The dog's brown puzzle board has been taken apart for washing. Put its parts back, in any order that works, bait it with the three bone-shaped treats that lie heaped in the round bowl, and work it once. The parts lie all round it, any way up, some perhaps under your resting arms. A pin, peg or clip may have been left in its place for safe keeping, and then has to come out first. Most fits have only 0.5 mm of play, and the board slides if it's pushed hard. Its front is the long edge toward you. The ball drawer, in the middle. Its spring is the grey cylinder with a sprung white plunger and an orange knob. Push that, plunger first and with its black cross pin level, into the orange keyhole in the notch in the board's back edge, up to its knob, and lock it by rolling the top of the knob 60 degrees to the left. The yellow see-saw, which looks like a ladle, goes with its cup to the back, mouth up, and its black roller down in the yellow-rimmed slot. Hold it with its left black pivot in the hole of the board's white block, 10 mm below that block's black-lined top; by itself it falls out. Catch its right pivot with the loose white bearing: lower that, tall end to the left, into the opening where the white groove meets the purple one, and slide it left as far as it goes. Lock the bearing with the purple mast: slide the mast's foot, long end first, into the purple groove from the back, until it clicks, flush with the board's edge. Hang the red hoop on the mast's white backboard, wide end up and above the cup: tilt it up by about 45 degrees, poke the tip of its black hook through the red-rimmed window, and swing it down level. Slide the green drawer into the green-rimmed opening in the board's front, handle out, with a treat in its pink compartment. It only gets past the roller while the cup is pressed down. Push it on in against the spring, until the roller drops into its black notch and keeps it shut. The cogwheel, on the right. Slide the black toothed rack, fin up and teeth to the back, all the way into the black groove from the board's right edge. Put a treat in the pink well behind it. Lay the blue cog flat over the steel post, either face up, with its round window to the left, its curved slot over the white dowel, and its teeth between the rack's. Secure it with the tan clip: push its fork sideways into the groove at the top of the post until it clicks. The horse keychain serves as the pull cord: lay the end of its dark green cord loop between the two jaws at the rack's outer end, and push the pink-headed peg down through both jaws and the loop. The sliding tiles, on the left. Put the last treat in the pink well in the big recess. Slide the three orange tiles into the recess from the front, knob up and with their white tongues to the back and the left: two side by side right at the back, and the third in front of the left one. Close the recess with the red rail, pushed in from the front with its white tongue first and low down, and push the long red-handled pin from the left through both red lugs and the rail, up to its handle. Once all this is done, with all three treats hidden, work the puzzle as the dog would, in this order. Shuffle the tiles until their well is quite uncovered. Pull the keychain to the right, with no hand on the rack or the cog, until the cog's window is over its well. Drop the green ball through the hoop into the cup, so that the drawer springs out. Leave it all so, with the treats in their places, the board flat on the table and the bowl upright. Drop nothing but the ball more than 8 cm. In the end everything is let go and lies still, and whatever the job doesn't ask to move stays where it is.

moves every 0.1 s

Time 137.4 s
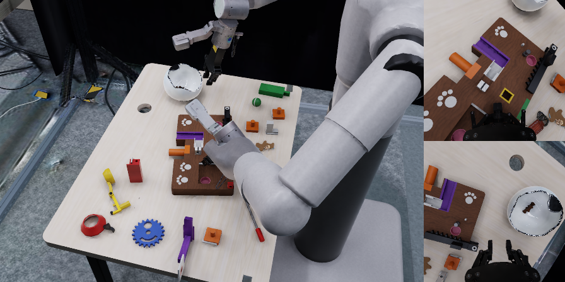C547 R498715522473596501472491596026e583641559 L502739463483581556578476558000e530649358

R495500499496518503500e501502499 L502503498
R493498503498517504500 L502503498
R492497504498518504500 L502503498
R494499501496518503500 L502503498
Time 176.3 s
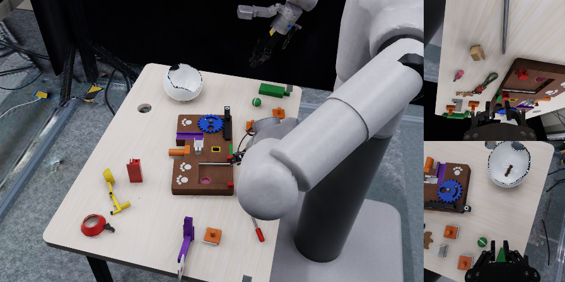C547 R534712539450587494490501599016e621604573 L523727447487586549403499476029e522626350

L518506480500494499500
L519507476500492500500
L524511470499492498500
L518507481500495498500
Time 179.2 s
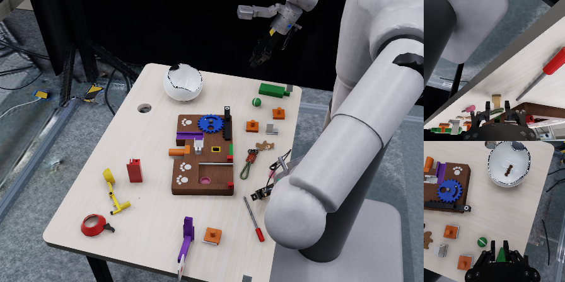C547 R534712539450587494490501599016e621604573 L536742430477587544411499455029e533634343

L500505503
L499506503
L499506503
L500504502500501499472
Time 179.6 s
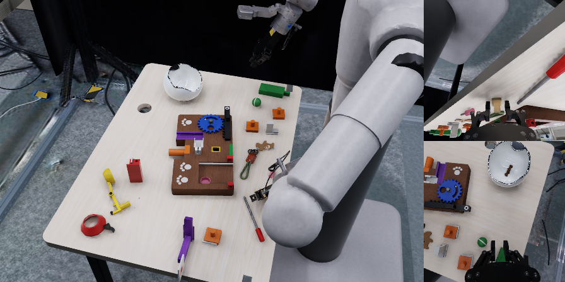C547 R534712539450587494490501599016e621604573 L536744431477587544410499455023e532635344

L501501501500501499472
L500500501500500500483
L500500501500500500490
L500500501500500500490
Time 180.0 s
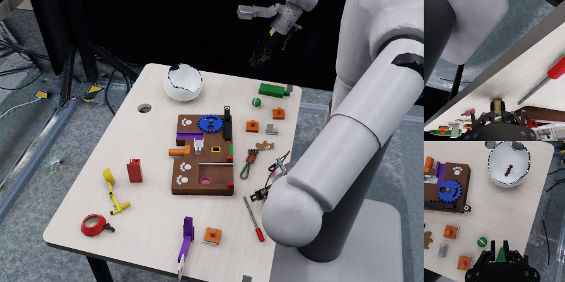C547 R534712539450587494490501599016e620605573 L536744431478587544410500456011e532635344

L500500501500500500490
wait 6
R487501492499497501495 L500493501
R474502484497493501495 L499485502
R465501479495490502500 L497480503
R473499486497493503500 L497486502
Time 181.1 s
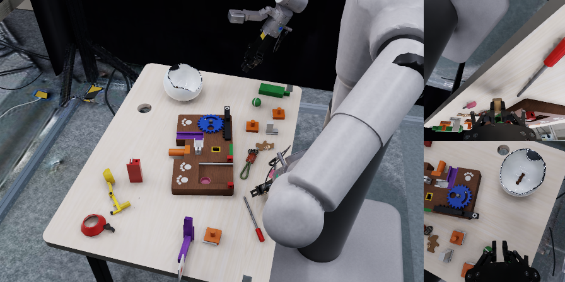C547 R528713534451586487481505598011e615609574 L536740431478587544410500456012e532633343

R474501487497494503500 L492488512501501500490
R470503483496492502500 L486488522501503500490
R464504481496491503500 L481484531501504501490
R474502486497494502500 L487489522
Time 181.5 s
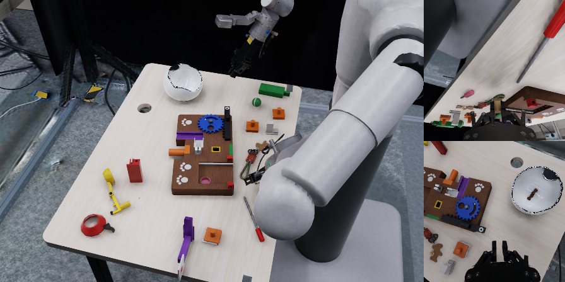C547 R517715528450584477471509595011e608614574 L532735438480587544409500459012e529633346

R475504486497494502495 L486491522501502501490
R471507484497492502495 L484492525500503500490
R466508481496491503500 L479489531501503501490
R475505486497494502500e483517494 L485491522
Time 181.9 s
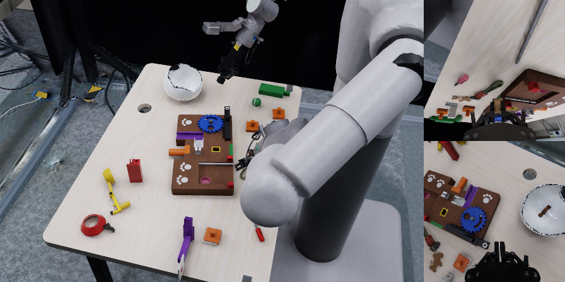C547 R506718521451581467460513591003e598621571 L526731448481587546408500462012e524634353

R476507487497494502496e483518492 L486494522501502500490
R475513483496493502500 L485496526500503500490
R471516481496492502500 L479493532501504501490e490506521
R478510486497495501500 L486495522e495505513
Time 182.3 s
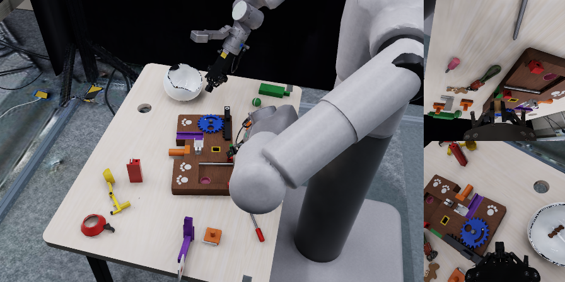C547 R497723515453578459451516586000e589628567 L520730458483587547406500466012e520635359

R477510487498495501500 L485498521500502501490
R474514485497493502500 L486501525500503500490
R470517481496492503500 L481498532501503500490
R478512487497495502500 L485499521
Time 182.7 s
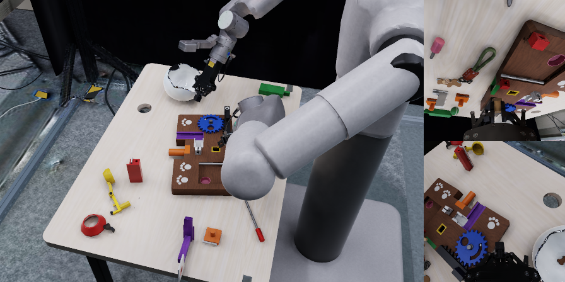C547 R488728510455575451443519580000e579634561 L515730468485587547405501469012e517636367

R479512487498495501500 L485500522500502501490
R475516485497493501500 L484503526500503500490
R470518482496492502500 L481501531500503501490
R478512487498495502500 L485501521
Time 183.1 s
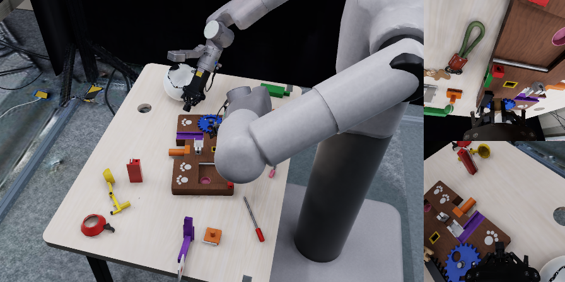C547 R479735505459572444436521574000e570639552 L509731477486587547404500472012e514637376

R489507494 L488502519500502500490
R496503498 L489505518500503500490
R499503499 L487504518
R500503498 L490504514
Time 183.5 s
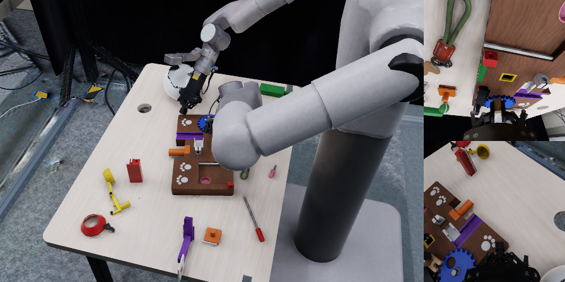C547 R477736504459571444435521573000e567640549 L505732484488587548403500474012e513637383

R500502498 L492503511500501500490
R500502499 L494502509
L494501508
L495501506500501501490
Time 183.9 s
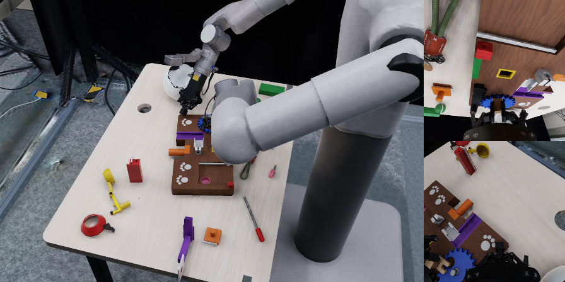C547 R477737504459571444435521573000e567641549 L503733488488587548403500475012e513638387

R500501498 L497500504
R500502498 L498500501
R500503499
R500503499
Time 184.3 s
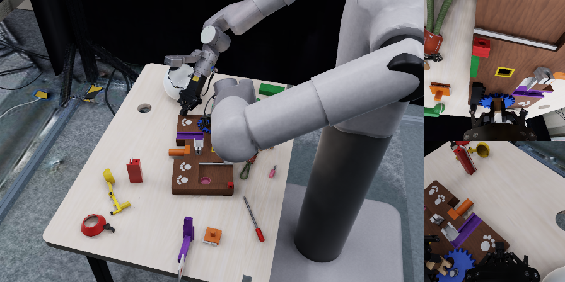C547 R477738504459571444435521573000e567641548 L503733488488587548403500476012e513638388

R500503499
R500503499
R500504499
R500504499
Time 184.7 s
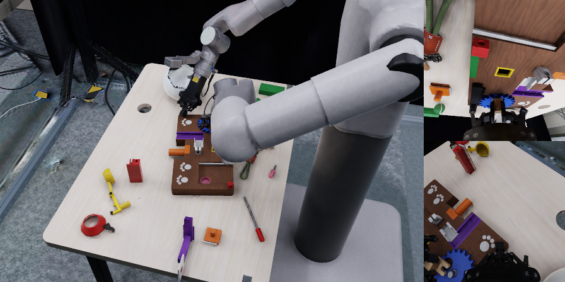C547 R477738504458571443435521573000e566642547 L502733488488587548403500476012e513638388

R501503499
R502503499
R502503500
R502503500
R502503500
R502503500
R502503500
R502503500
R502503500
R502503500
R502503500
R502503500
R502503500
R502503500 L500501500
R502503500 L500502501
R502503500 L500504501
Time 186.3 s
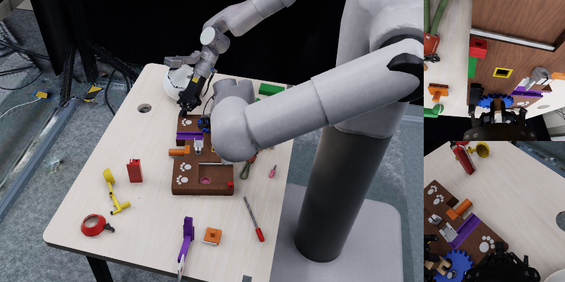C547 R477738504458571443435521573000e566642547 L502734488487587548403499476012e513638388

R502503500 L501504501
R502503500 L502503501
R502503500 L502501501
R502503500 L502501501
R502503500
R502503500 L502500501
R502503500 L502500501
R502503500 L502500501
R502503500 L502500501
R502503500 L502500501
R502503500 L502500501
R502503500
R502503500
R502503500
R502503500
R502503500 L500500502
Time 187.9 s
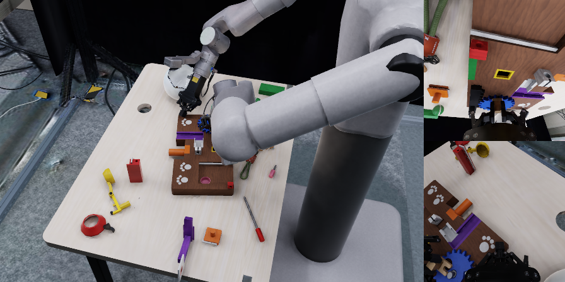C547 R477738504458571443435521573000e566642547 L502735488488587548403499476012e513638388

R502503500 L499500504
R502503500 L498500504
R502503500 L498500503
R502503500 L499500503
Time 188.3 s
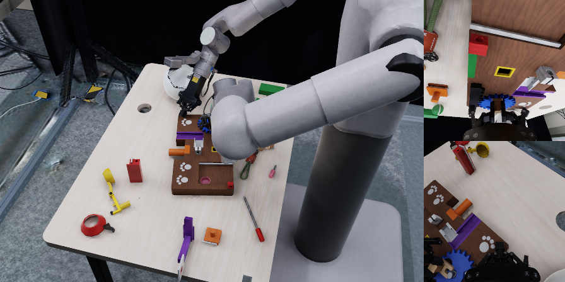C547 R477738504458571443435521573000e566642547 L502735490488587548403499476012e513639390

R502503500 L499500503
R502503500 L499500502
R502503500
R502503500
R502503500
R502503500
R502503500
R502503500
R502503500
R502503500
R502503500
R502503500
R502503500
R502503500
R502503500 L499500502
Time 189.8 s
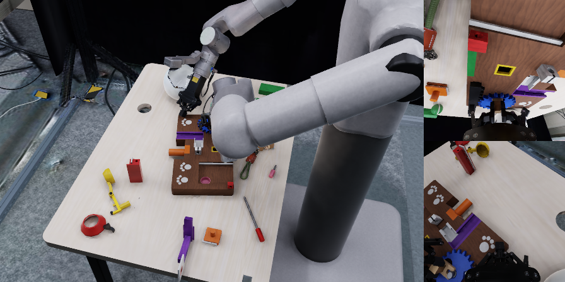C547 R477738504458571443435521573000e566642547 L502735491488587548403500476012e513639391

R502503500 L499500503
R502503500 L499500504
R502503500 L499500504
R502503500 L498500504
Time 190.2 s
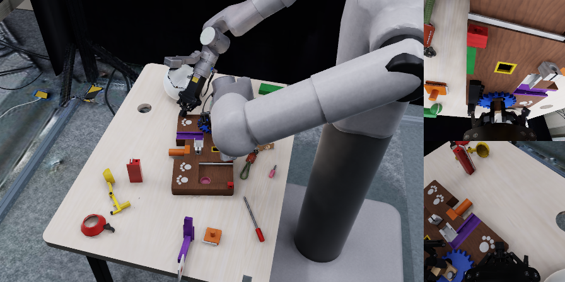C547 R477738504458571443435521573000e566642547 L501735492488587548403500476012e513639392

R502503500 L499500504
R502503500 L499500504
R502503500 L499500503
R502503499 L499500503
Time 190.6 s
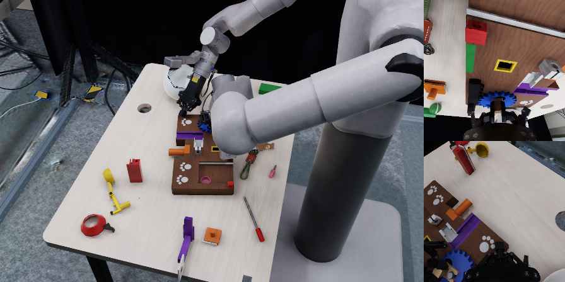C547 R477738504458571443435520573000e566642547 L501735493488587548403500476012e513639393

R503503499 L499500502
R503503499
R503503499
R503503499
R503503499
R503503499
R503503499
R503502499
R503502499
R503502499
R502502499
R502502500
R502502500 L500500501501500500514
R502502500 L500500501501500500514
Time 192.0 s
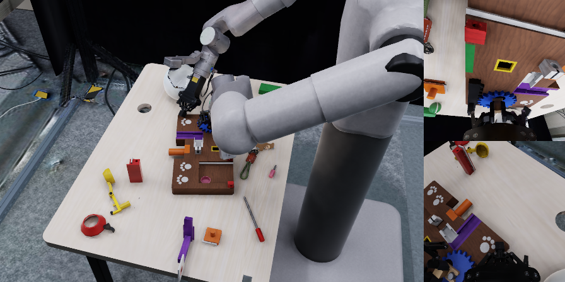C547 R476738504458571443435520573000e566642547 L501735494488587548403500476017e513639393

R502502500 L500500501500501500512
R502502500
R502502500
R502502500
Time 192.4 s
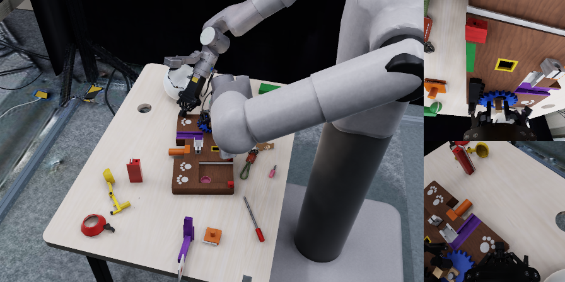C547 R476738504458571443435520573000e566642547 L501735494489587548403500477024e513639393

R502502500
R502502500
R502502500
R502502500
R502502500
R502502500
R502502500
R502502500
R502502500
R502502500
R502502500
R502502500
R502502500
R502502500
R502498500 L501486493501499499500
R502493500 L503473487
R502494500 L501478491
R502482502501502500514 L501484492504497494500
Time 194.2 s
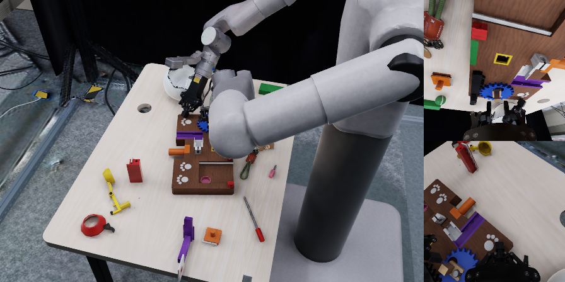C547 R479738503460572444436521573001e568641549 L502728490490587549403503476024e512636387

R504470502501503499506 L502486487508494487500
R515469500502506498508 L497489486508493487500
R524477500504510497500 L497494489507493489500
R530483497504509497500 L500497493506494490500
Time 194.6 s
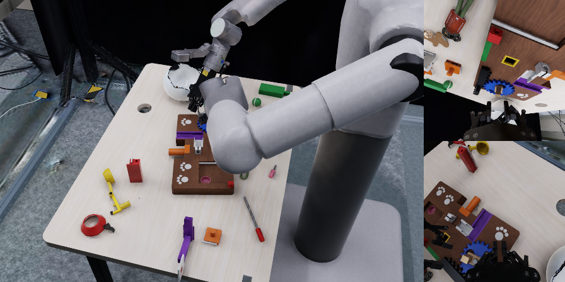C547 R487730503458577452444520581009e576636558 L502724486500582557407522469024e513635378

R532486497503509496508 L499498492506494490500
R533487497504510495507e531499514 L499497492507494489500
R531488497504509496505e528502510 L498498491506494490500
R532490494503509496509 L498498491506493490500
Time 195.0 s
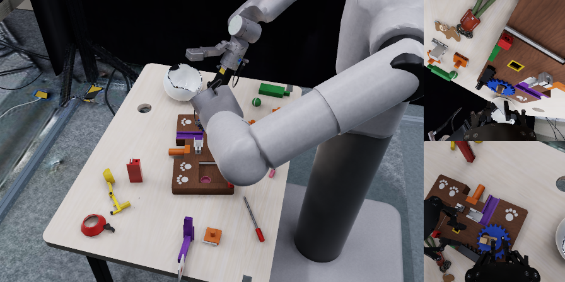C547 R498727501458582462455518588015e586635563 L502723483506577564413536466024e515636373

R534492496504510495508 L499497491507493490500
R531492495503509495505 L499498491506494491500
R531494495503509495508 L498498491506494490500
R533495496504510495507 L498497491506493489500
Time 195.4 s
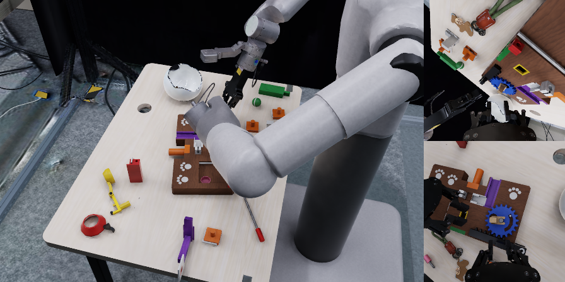C547 R513725500461588474471515595026e593636565 L503721480512568572424553463024e517637368

R531496495504509496505 L497498491505493491500
R531498495504509496500e517509498 L499498492506493491500
R533500496504511495500e517511496 L499497491507492490500
R533502494503510495500 L498499490505493490500
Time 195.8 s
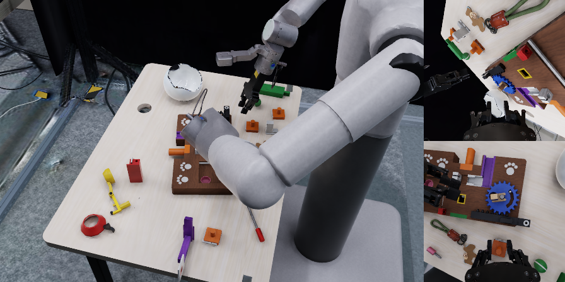C547 R527725499464592486486509599029e599639564 L502720477514560579435566461024e520639363

R532502492503509495500 L498498491505493491500
R533503493503510495500 L498497491506492490500
R531504492503509495500 L499498491506493491500
R532505493503509495500 L499499491506493491500
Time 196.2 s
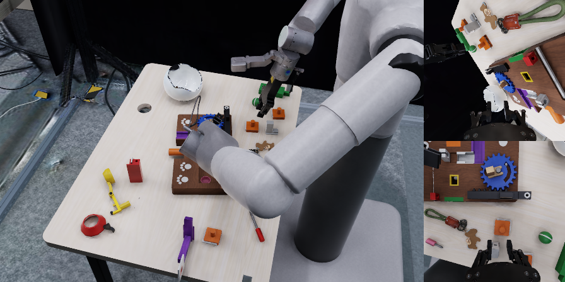C547 R538727497469595495498504600029e602642563 L502719474514553584447575461024e522640360

R533506492504510495500 L499498491506492490500
R533506492503509494500 L498499490505492491500
R519503493501505497500 L498497489506491490500
R504500498e504504497 L498496488507489487500
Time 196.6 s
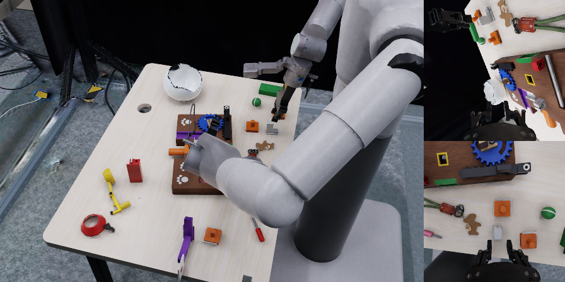C547 R550729495475597503509499600029e604646560 L502717471510542590465586464024e526642356

R498499500 L498498485508488486500
R497498500 L499498485508488487500
R496498501 L499499485507488487500
R496498501 L499497486507488487500
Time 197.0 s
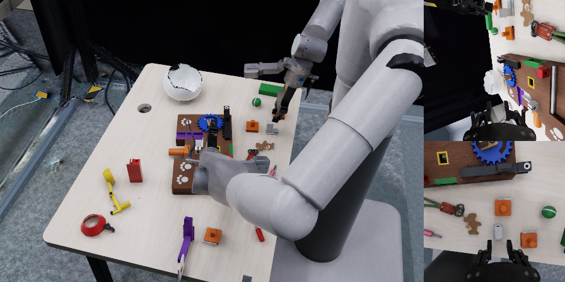C547 R550730494475597503509499600029e605647559 L501715465502531595488595470024e531644351

R496498501 L499497486507488487500
R496498501 L500497485507488487500e518506487
R496498501 L500497486506488488500e517505488
R496498502 L501498488506489489500
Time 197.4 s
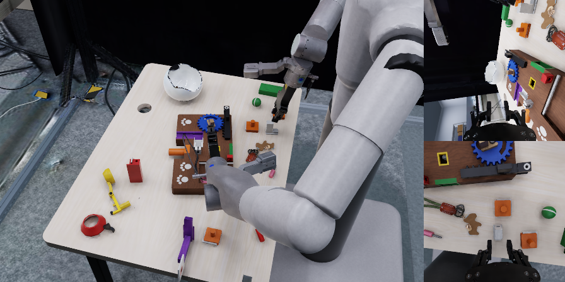C547 R550729494475597503510499600029e605646559 L500714460490522597509597479024e537645347

R497498501e494496503 L501498491505492492500
R498499501e494495503 L501500495502496496500
R498499502 L499499496501496496500
R498499502 L499498495502495495500
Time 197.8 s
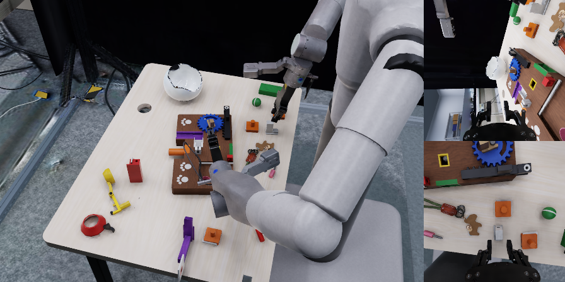C547 R550729494475597503510500600029e603646560 L501713458485519597518597483024e539645345

R499499502 L500499494502495495500
R499499502 L500499494502495496500
R499499502 L499498494503495496500
L499498495502496496500
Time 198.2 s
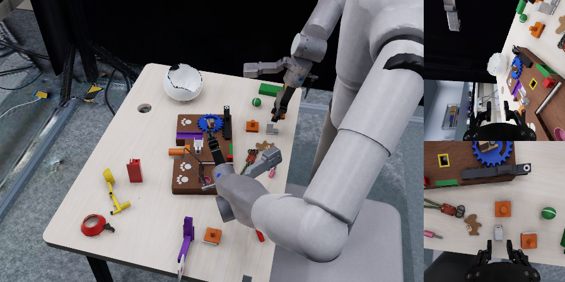C547 R550729494475597503510499600029e603646560 L500713456480517596525596488024e541645344

L500500498501498498500
hold
hold
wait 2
L499498494502494495500
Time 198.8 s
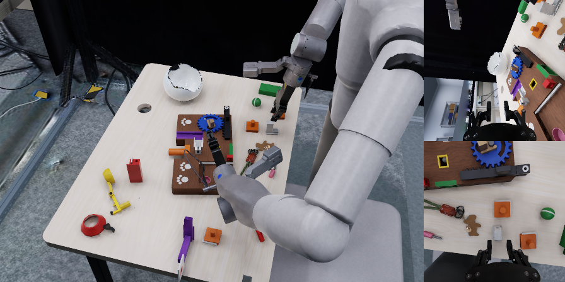C547 R549729495475597503510499600029e603645560 L501713456479517596526596489024e541645344

L498497488505489489500
L501497484506487487500
L501498484505487487500
L501498485505487487500
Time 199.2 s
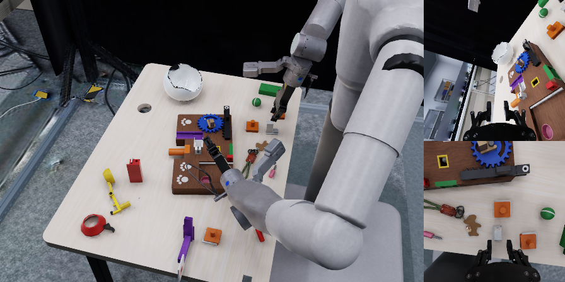C547 R549729495475597503510499600029e603645560 L499712450463515592544590503024e546644340

L501497485505486488500
L501497484504486487500
L502498484504487487500
Re494496502 L501497484504487487500
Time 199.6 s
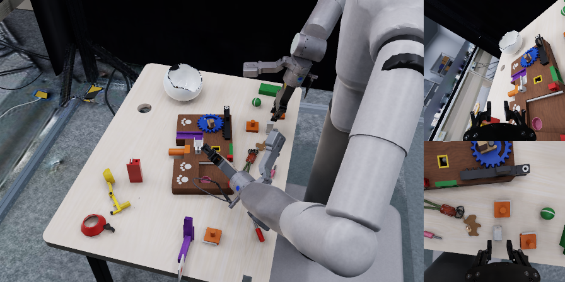C547 R550729495475597503510500599029e603645560 L498711443448518584558580519024e549642336

Re493496502 L501498484504487487500
L501497483504487487500
L501498483503486487500
L501498483503486487500
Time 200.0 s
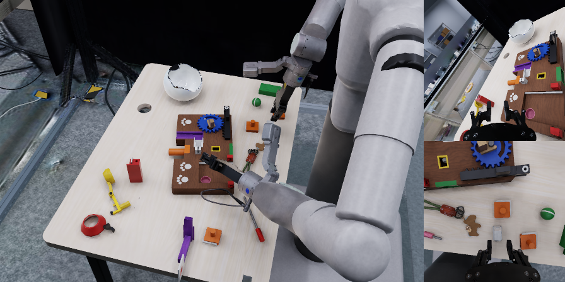C547 R549729495475597503510499599029e602644561 L498710436436525573566567535024e552639333

L501497483503487487500
L501498482502487487500
L501498482502487487500
L501498482502487487500
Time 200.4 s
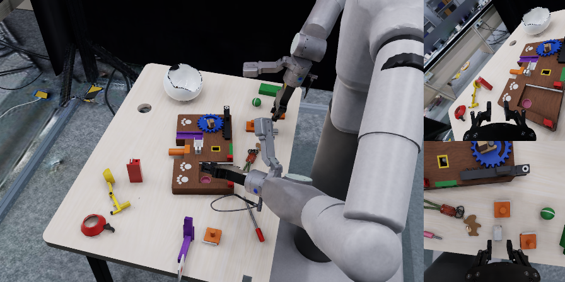C547 R549729495475597503510499600029e601644561 L498710428429536560569552550024e554634330

L500498481502487486500
Re494497502 L500498481502488486500
Re494496502 L500497480501488486500e506485492
R498500501 L500498479500488486500
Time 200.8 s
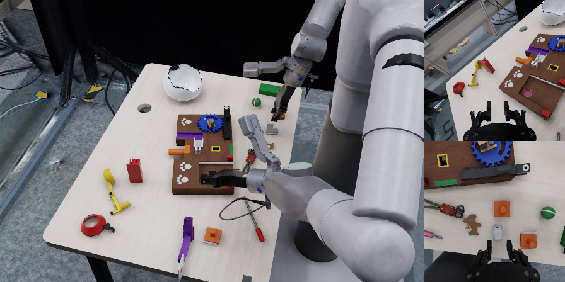C547 R550729495475597503510500600029e600644561 L497710420427550547567537564024e556629327

L501498479501489485500
L500499478501490485500
L498498478500490485500
L498497477500491485500
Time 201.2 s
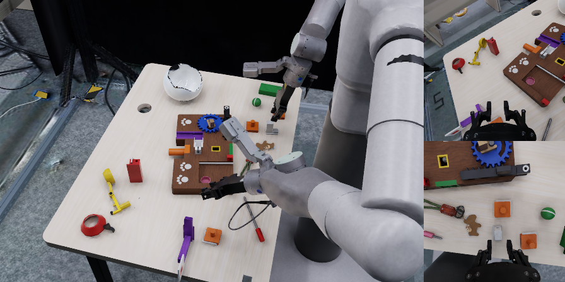C547 R549729495475597503510500600029e600644561 L498711412433565537564523573024e556622325

L498496477500492485500
L497498477499493486500
Re494496502 L496497481499495488500
Re494496502 L496497484500496490500
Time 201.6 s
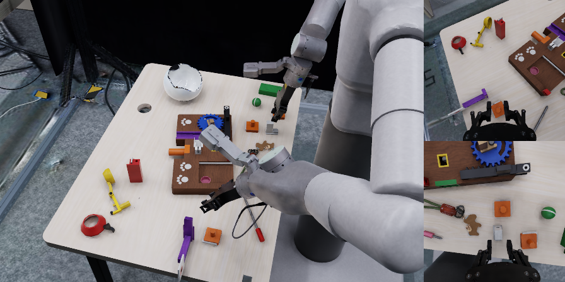C547 R550729495475597503510500599029e599643561 L498711402447579531559509580024e557612323

L496497490500498495500
L497499491499499496500
L500500492500499494500
L498499491500498495500
